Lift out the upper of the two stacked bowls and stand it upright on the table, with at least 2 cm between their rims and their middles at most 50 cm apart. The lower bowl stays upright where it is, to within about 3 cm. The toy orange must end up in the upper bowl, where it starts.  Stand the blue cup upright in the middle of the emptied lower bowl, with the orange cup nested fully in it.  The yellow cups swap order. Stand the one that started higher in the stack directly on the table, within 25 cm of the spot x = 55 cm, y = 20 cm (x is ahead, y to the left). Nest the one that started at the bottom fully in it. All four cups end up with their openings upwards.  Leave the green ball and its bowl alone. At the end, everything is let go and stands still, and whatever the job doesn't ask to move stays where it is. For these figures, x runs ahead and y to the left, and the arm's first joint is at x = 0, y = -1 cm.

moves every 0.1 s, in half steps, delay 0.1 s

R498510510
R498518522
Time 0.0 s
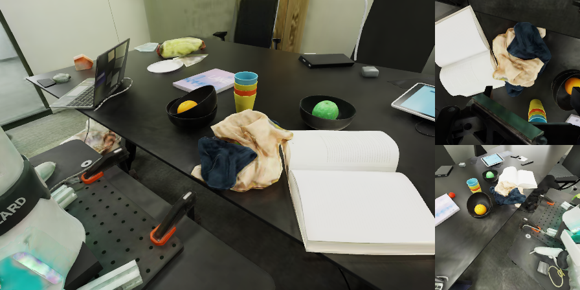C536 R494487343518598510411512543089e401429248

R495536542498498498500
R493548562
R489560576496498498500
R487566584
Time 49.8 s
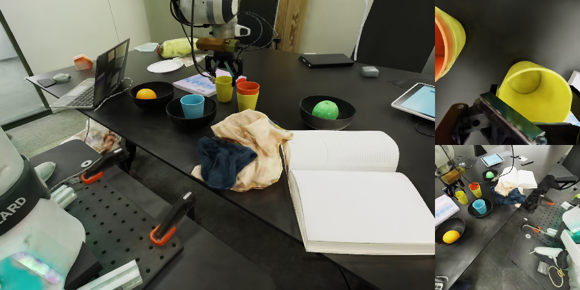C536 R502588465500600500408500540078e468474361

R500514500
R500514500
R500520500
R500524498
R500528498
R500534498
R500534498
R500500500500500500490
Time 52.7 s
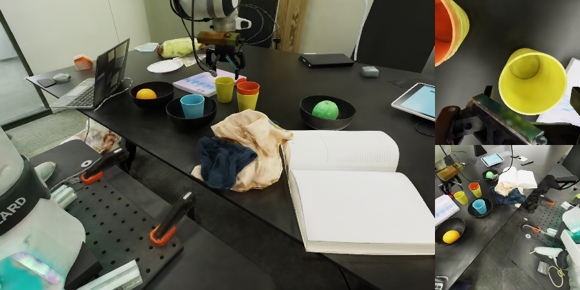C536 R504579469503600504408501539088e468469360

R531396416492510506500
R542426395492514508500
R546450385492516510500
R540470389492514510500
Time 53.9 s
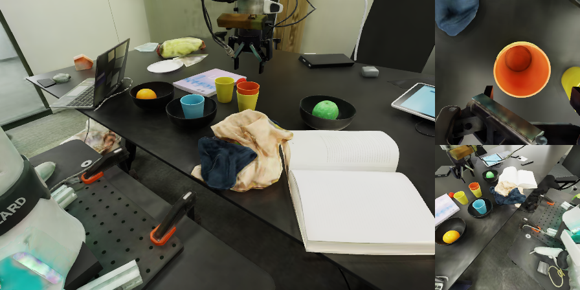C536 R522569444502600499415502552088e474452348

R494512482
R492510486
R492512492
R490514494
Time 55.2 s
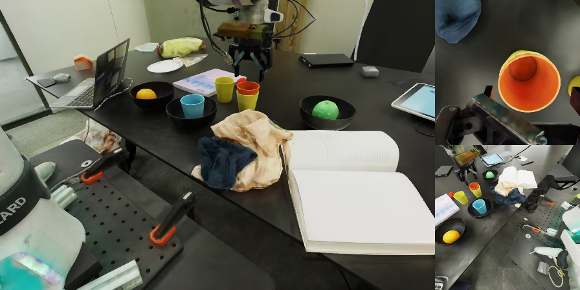C536 R523574442501600499415501552088e475452348

R494500500
R496500500
R496500500
R496498500
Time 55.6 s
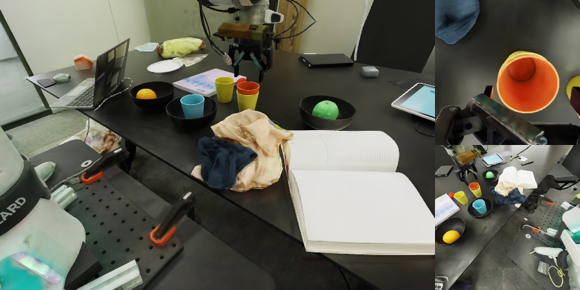C536 R522574441500600499415500552088e475452348

R496498500
R496498500
R496498500
R496498500
R496498500
R496498500
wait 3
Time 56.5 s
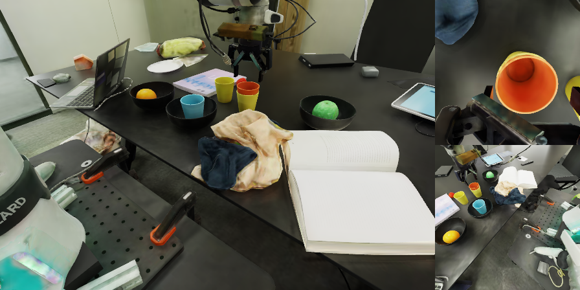C536 R522574442499600500415500552088e475452348

hold
R500510500
R502524500502500498500
R504538502
R506550504504500496500
R508554504
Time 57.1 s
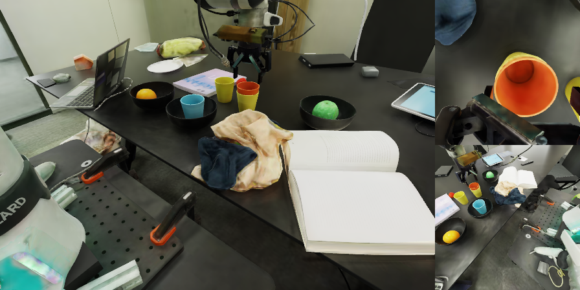C536 R521577442499600501415499552088e475453348

R512556504
R512542504
R514528504
R514514506
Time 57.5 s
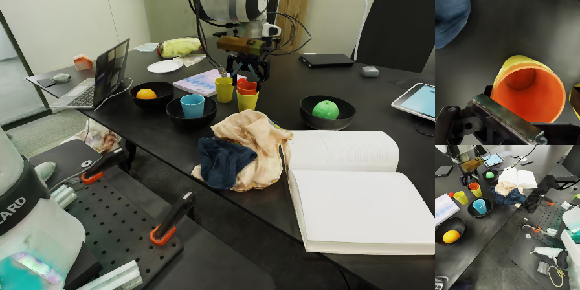C536 R521583441499600502415498552088e476455349

R514508506
R516506506500500496460
R514506506500500496460
R512506506500500496460
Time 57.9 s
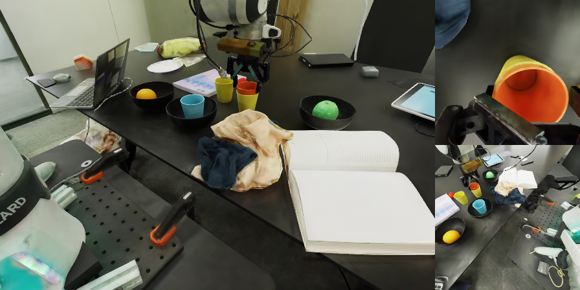C536 R521583441499600503415498552082e476456349

R510508506498500496460
R510508504498500496460
R510508504498500496460
R510508504
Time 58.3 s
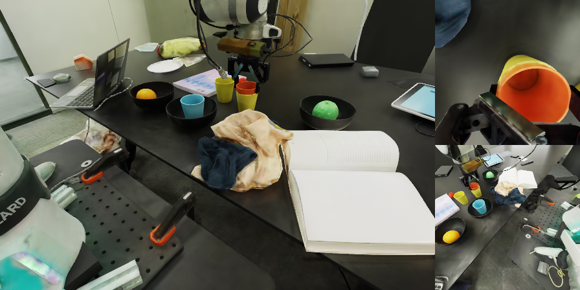C536 R522583442500600503415498552078e476456349

R510508504
R510508504
R510506506
R506498500496500498490
R500490494494500500490
R496472490492500502490
R496454488490500502490
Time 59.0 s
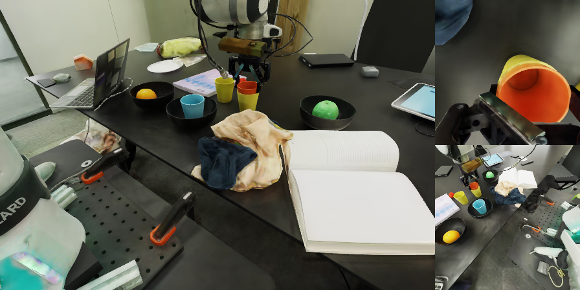C536 R522583442500600503415499552078e476456350

R494422488492500502490
R492396488492500502490
R488364486496500500490
R482344482500500500490
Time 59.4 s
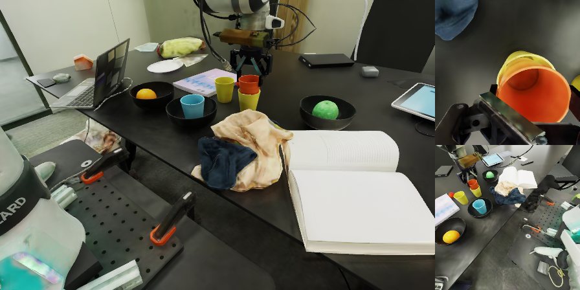C536 R524576443501600502415500552078e475453348

R450366471500496500490
R417400453498492504490
R395434442496490506490
R385462434496488506490
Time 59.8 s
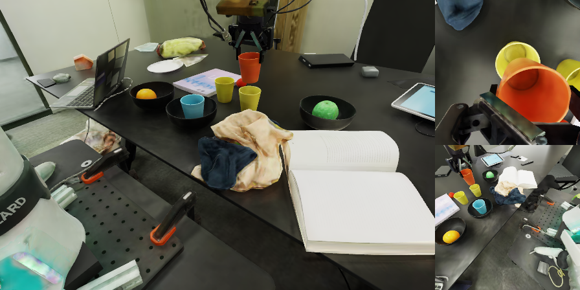C536 R519557443503600504413501550078e470442343

R383476434496488504490
R383484436498488504490
R409486445500492504490
R411484445500492502490
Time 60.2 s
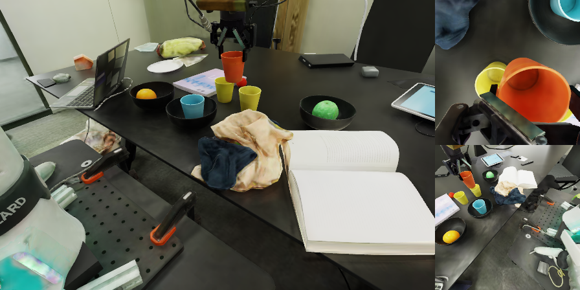C536 R507556438502600502411501545078e465435339

R409484445502492502490
R399484444502490502490
R415484451500492502490
R411482451500492502490
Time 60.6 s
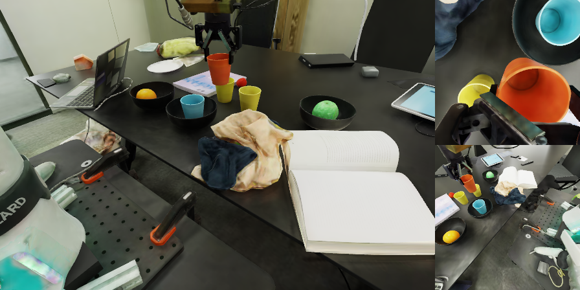C536 R494557433502600502408501539078e461430336

R411484451500492502490
R409486451502492502490
R425486457
R439498461502496502490
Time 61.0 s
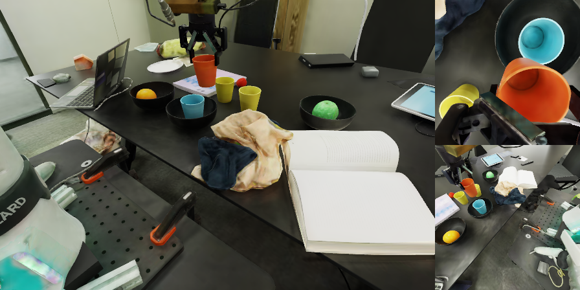C536 R485557430501600502406500535078e457427333

R451506465
R457512469
R460514471500500500490
R466508477
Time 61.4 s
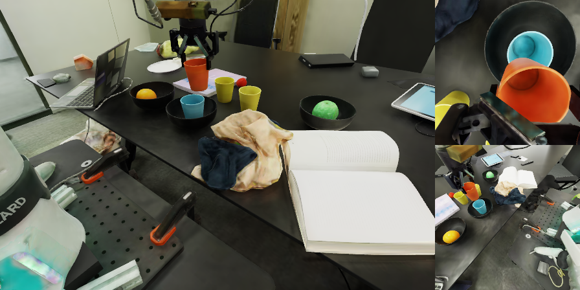C536 R480559427501600502405500532078e455425332

R472506480
R480506484
R486508484
R488512486
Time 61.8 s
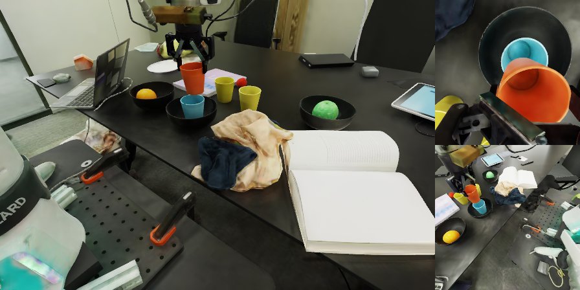C536 R477561425500600502405500531078e455425332

R488514488
R490512490
R492508490
R494504490
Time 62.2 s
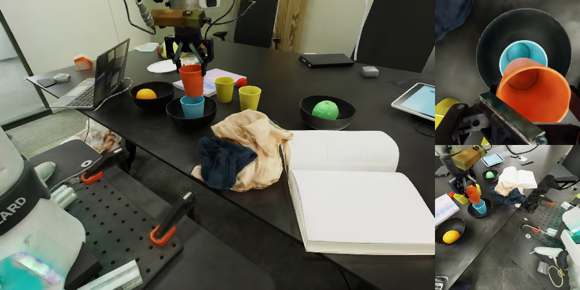C536 R476563425500600503405499531078e455425332

R494502490
R494500492
R494500490
R494500492
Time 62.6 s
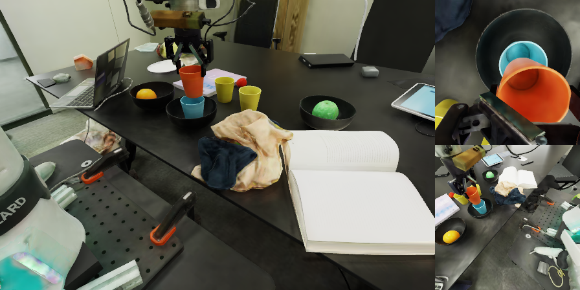C536 R476563425500600503405499532078e455426333

R496498492
R496498492
R496498492
R496498492
R496498494
R496498494
R498496494
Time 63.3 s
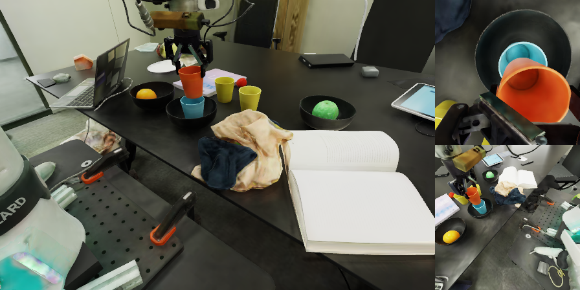C536 R476563425500600502405500532078e455426333

R498496494
R498496494
R498496494
R498496494
R498496494
R500494494
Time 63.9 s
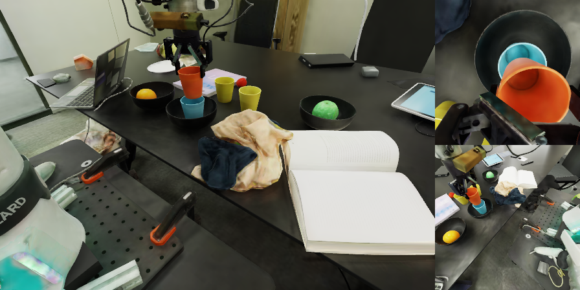C536 R476564424501600502405500532078e455426333

R500494496
R502494496
R502494498
R502494498
R502494498
R500500496
R500506492
R500510492
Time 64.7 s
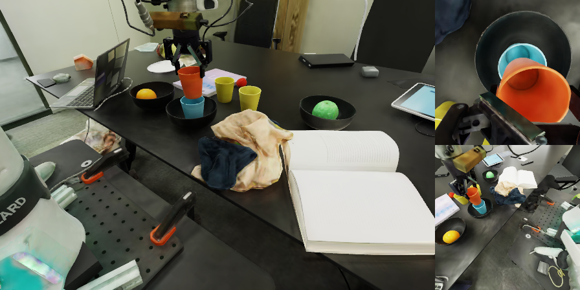C536 R476564424501600502405500533078e455425333

R500514494
R500516496
R500516500
R500520502
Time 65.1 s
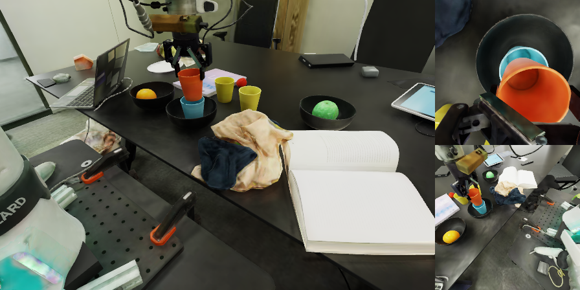C536 R476565423501600502405500533078e455425333

R500524504
R500526504
R500530506
R500532506
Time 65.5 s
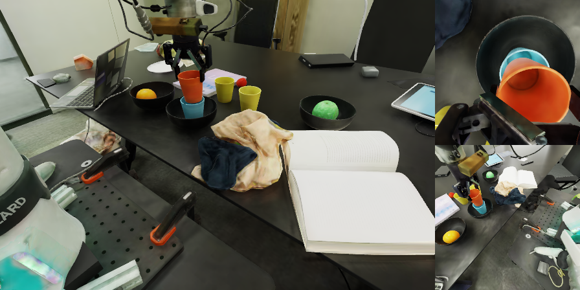C536 R475567422502600503405501533078e455426333

R500530506
R500530506502500502490
R500530506
R500528506
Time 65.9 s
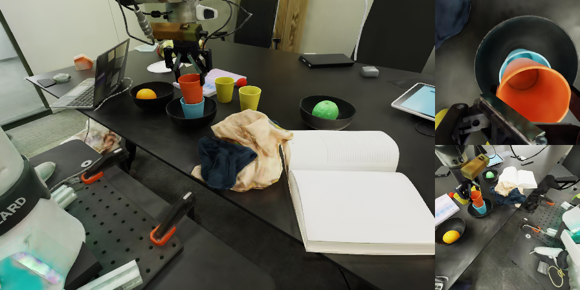C536 R475569422502600503405500533078e456427334

R500528506
R500530506
R500528506
R500530506
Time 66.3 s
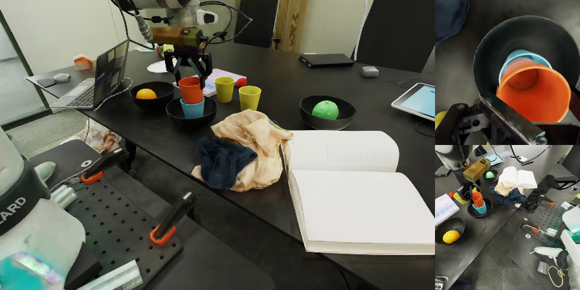C536 R475572422501600503405500533078e456428335

R500530508
R500528508
R500530508
R500530508
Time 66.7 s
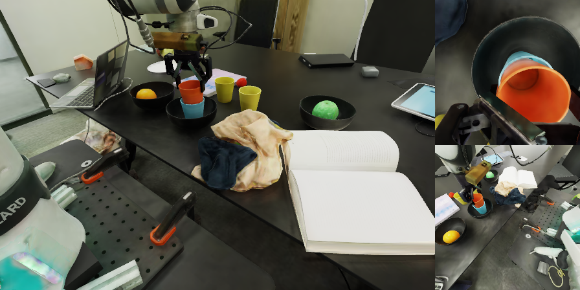C536 R475574422501600503405500533078e457429337

R500530508
R500530508
R502532508
R502528510
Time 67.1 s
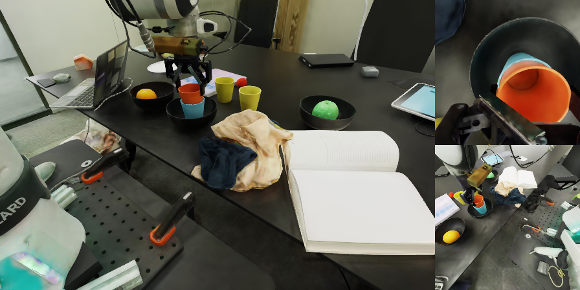C536 R475577421501600504405500532078e457430338

R502528510
R502528512
R502528512
R502530512
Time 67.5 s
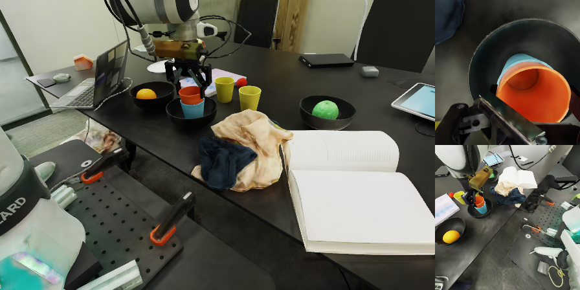C536 R475579421501600504405500532078e458431339

R502532512
R504532514
R504532514
R504532516
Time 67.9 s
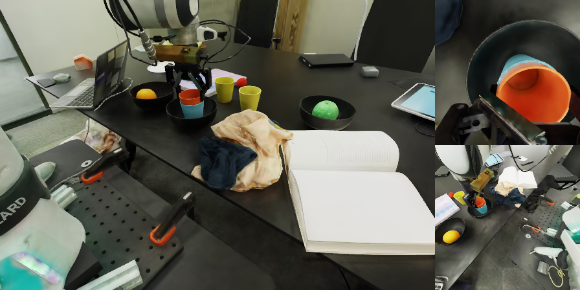C536 R475581421501600504405500532078e458432340

R504528514
R502528514
R504528514
R504528514
R504528514
R504528514
R504528514
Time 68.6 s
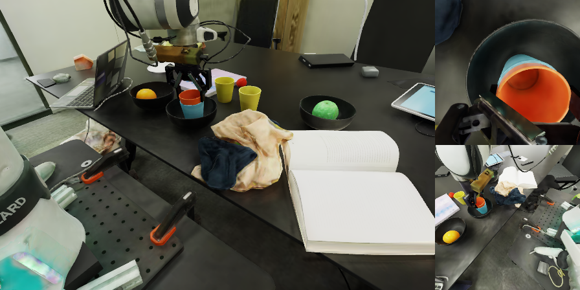C536 R475582421502600504405500532078e458433341

R500500500
R500500500500500500490
hold
hold
R500500500500500500514
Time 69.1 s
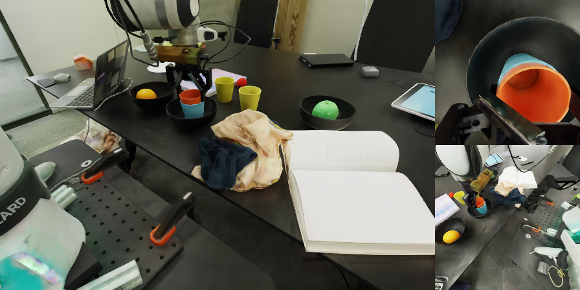C536 R475582422502600504405500532078e458433341

R500500500500500500510
R500500500500500500510
R500500500500500500505
hold
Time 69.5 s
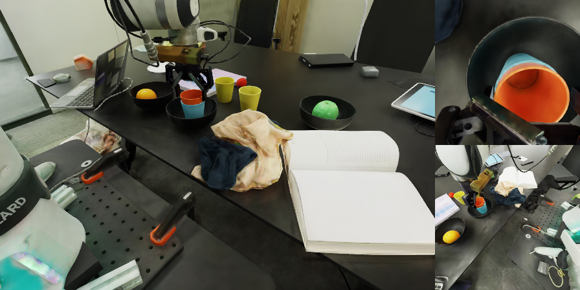C536 R475582422502600504405500532088e458433341

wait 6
R500486498
R498472498
R500444496
R498418496
R524406504498504502500
R550404507494508504500
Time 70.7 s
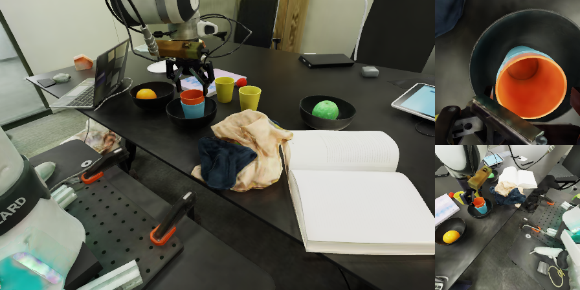C536 R476577424503600506405501533088e458431339

R572428515492510506500
R582454527492510506500
R581478535494508508500
R554494527494504508500
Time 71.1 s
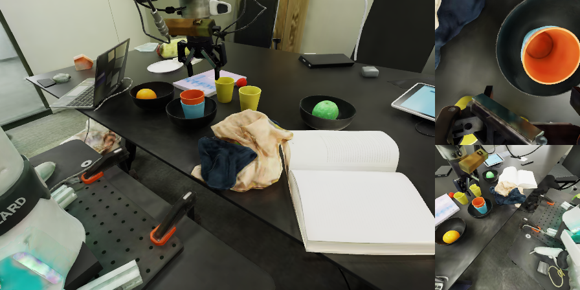C536 R488566426505600505408503539088e458428335

R557504533494504510500
R561506537494504510500
R573502543494506510500
R559502535494504510500
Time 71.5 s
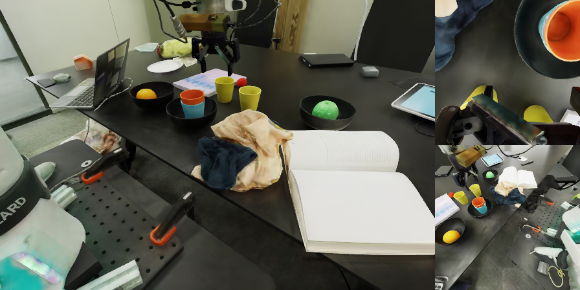C536 R499565431505600504410503544088e462432338

R561502537494504510500
R565502541494504512500
R575500547494506512500
R559502539496504512500
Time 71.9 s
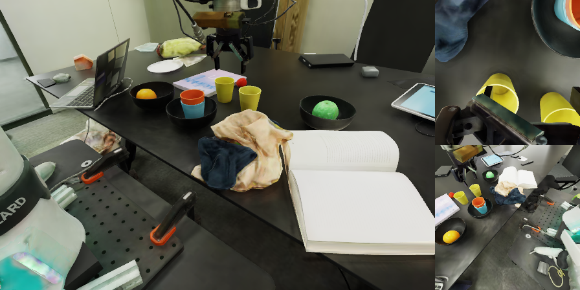C536 R510564435505600502413503549088e466437341

R559516539496504512500
R557526539496504512500
R557532539496504512500
R541526531496502510500
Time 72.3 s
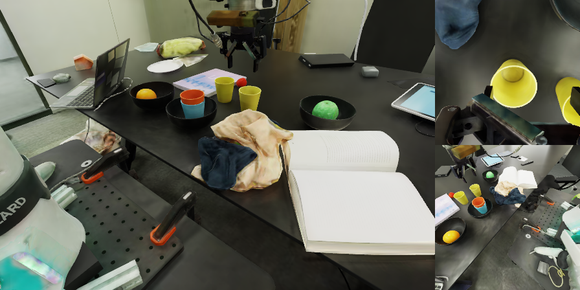C536 R519566440505600501415503553088e470444345

R524534524496500510500
R510538518498496510500
R504540514498496510500
R502536510498496510500
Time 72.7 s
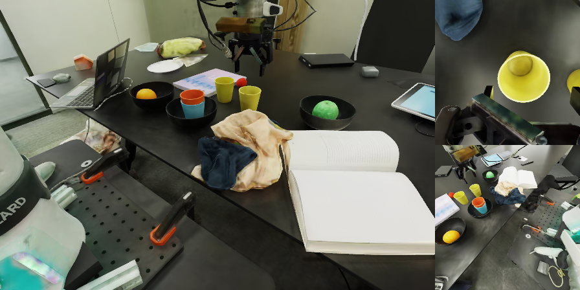C536 R523572442504600500416503554088e473450348

R502530510498496510500
R500524508500496508500
R500520508500494508500
R498520508500494508500
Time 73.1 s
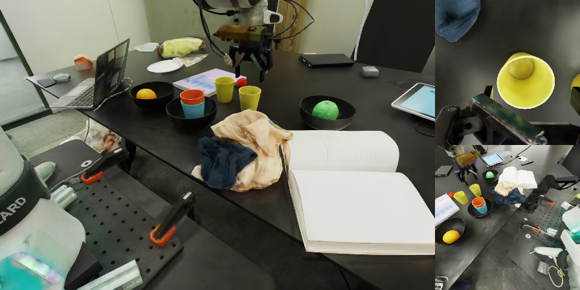C536 R523576442503600499416503554088e474453349

R500520508500494508500
R500520508500496508500
R500514508502496506500
R498508508502496506500
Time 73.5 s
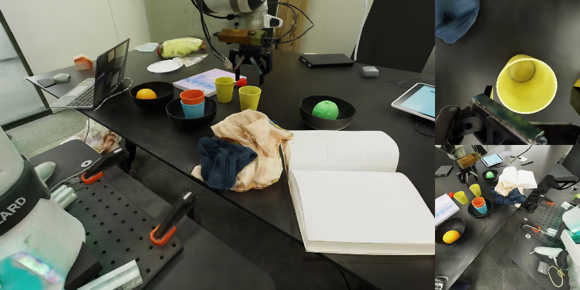C536 R523578442503600499416503554088e474455350

R498504508502496506500
R498502510502496506500
R498502510502496506500
R498502510502496506500
R498502510502496506500
R498502508502496506500
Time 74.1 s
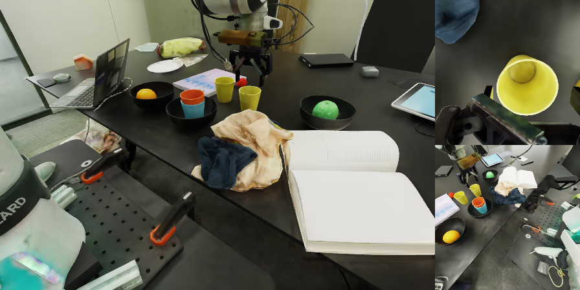C536 R523579442503600499416503554088e474455350

R498502508502496506500
R498502504
hold
hold
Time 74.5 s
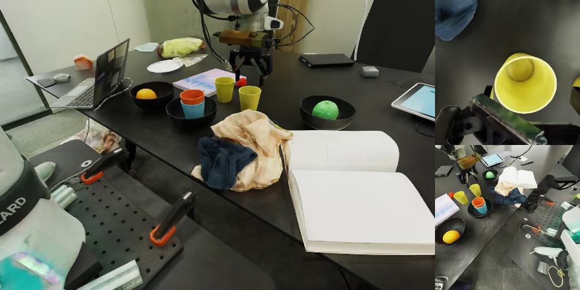C536 R523579443501600500415501553088e475456351

hold
hold
R504500502
R510500504
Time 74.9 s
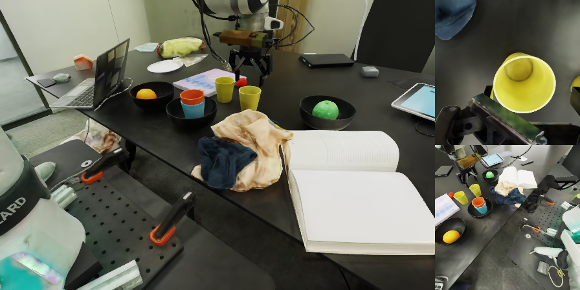C536 R523579443501600500415500553088e475456351

R514500504
R510500502
R504500498
R500500496
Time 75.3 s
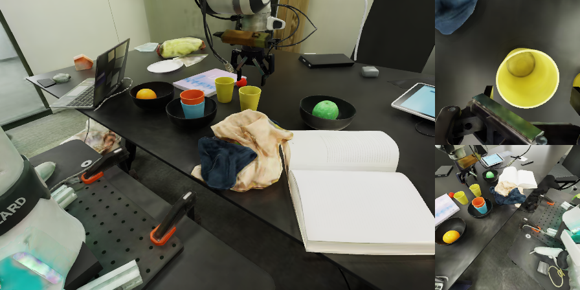C536 R525579445501600501415500552088e475457351

R498498494
R498498494
R498498494
R498498494
R498498494
R498498494
R498498494
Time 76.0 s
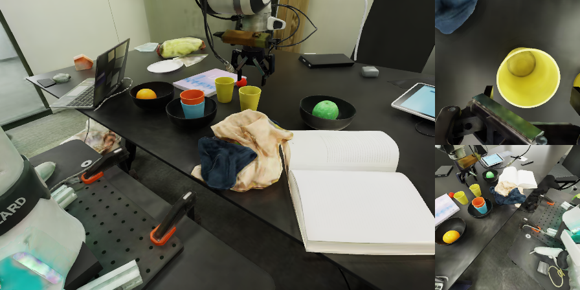C536 R525579444500600501415500552088e475458351

hold
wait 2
R500512498
R500524498
R498538496
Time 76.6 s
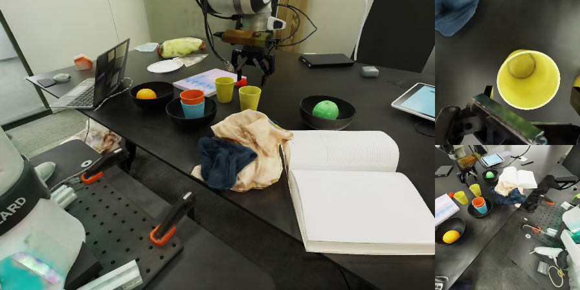C536 R525579444500600500415500552088e475458351

R500548498
R502550500
R506548504
R508534508506502496500
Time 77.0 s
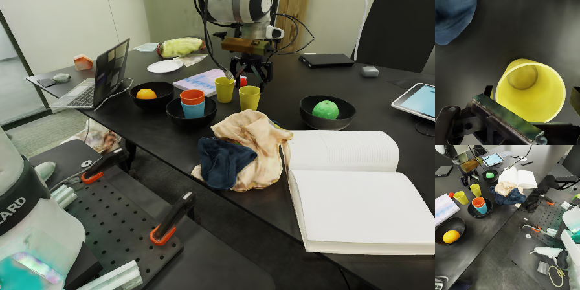C536 R524586442498600498415500552088e476461352

R508520512506502496500
R508508512506500496500
R508502512506500496500
R506500512506500496460
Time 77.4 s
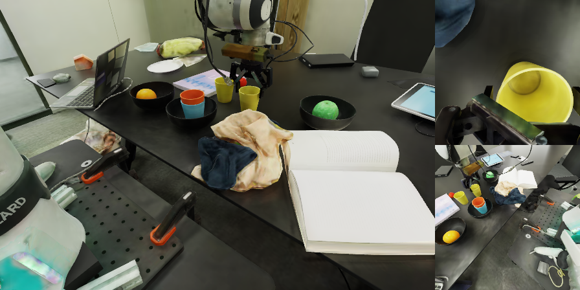C536 R524589442498600498415500553088e476463353

R506500510506500496460
R506502510506500496460
R506502510506500496460
R504502510506500496460
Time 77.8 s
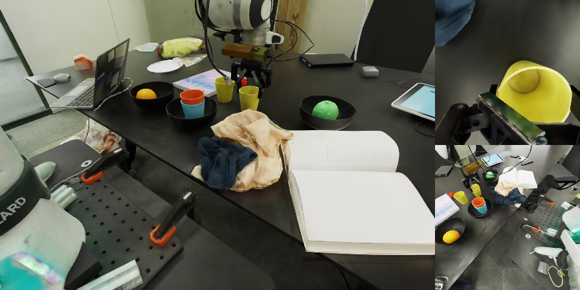C536 R524589442498600498415500553078e476463353

R504502510506500496460
R504502508506500496490
R504502508506500496490
R504502508506500496490
R504502508504500496490
R502494502502500498490
R498486496498500500490
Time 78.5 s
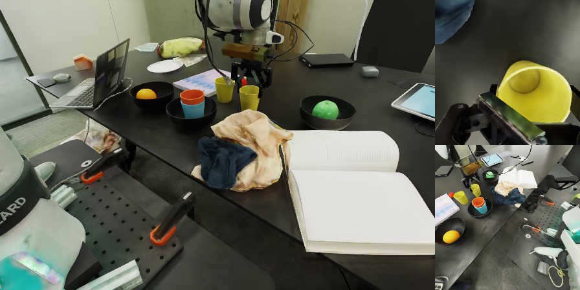C536 R524589443499600499415500553078e476463353

R496466494
R496446492496500502490
R494414490
R492388490
